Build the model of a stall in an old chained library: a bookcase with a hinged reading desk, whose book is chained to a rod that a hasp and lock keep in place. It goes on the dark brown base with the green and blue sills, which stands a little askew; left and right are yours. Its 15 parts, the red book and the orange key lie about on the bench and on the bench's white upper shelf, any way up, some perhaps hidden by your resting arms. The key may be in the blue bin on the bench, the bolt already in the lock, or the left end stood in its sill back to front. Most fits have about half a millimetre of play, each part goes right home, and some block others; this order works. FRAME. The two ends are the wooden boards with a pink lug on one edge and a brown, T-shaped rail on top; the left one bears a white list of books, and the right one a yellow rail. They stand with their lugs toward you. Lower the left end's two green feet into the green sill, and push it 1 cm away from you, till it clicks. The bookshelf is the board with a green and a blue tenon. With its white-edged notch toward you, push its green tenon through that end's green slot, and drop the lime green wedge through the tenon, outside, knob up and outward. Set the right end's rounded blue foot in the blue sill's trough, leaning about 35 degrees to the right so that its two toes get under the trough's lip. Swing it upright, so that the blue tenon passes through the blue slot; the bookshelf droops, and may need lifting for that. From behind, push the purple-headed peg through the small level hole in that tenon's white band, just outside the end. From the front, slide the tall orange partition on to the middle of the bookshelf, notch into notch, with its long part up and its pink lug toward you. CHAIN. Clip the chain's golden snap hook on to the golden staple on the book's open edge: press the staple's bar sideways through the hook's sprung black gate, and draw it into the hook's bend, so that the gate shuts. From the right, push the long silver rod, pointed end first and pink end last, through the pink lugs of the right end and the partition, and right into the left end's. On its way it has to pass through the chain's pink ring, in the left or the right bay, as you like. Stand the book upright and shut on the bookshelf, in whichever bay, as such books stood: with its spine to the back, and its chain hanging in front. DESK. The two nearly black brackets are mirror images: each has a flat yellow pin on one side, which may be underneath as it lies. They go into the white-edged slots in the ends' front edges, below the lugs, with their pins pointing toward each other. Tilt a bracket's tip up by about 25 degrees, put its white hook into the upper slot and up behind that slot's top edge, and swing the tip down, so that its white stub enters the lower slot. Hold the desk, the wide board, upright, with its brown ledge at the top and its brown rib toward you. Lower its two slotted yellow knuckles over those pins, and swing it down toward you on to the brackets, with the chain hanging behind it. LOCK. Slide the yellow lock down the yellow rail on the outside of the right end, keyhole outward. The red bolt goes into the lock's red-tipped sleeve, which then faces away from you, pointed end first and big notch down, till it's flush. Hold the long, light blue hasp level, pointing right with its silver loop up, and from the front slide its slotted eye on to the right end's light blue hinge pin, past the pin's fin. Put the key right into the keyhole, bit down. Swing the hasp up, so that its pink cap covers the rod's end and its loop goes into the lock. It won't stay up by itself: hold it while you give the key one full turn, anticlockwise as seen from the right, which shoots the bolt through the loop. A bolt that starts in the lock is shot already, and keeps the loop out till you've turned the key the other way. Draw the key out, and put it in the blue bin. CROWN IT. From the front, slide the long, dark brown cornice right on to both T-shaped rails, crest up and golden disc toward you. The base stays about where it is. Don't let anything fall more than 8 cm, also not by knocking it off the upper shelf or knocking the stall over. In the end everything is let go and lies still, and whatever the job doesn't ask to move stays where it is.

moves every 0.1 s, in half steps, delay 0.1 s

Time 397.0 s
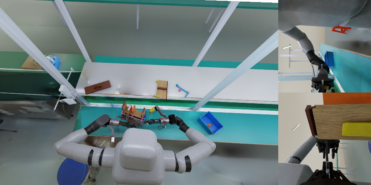C561 R510749320401488488489599496006e614717271 L494748311598511485488599494022e376712270

L502496498e498496504
hold
hold
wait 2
L499500516e505504508
L502500544e512514525
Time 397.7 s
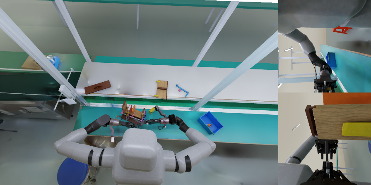C561 R510749320401488488489599496006e614717271 L495747311598510484489599497022e376712271

L505500552e517516531
L505498530e510510517
L503500508
hold
hold
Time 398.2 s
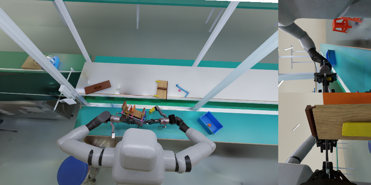C561 R510749320401488488489599496006e614717271 L495747317598510484489599497022e378714275

hold
L518502498e506510505
L554506493500498500500e517526515
L563504488e521530516
L535496487e513516509
L510496495
hold
